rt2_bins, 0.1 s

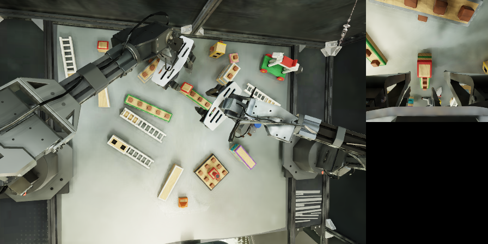R 190 -31 58, 13 20 -97, 79 -61 -2, 53. L 253 41 72, -27 -42 -87, 84 -54 -1, 54. Camera 144 198 711, -3 -24 -97, 1 -97 24

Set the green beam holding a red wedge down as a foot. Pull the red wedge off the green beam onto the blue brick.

0 129 128 127 127 128 129 1 127 127 128 128 128 128 0
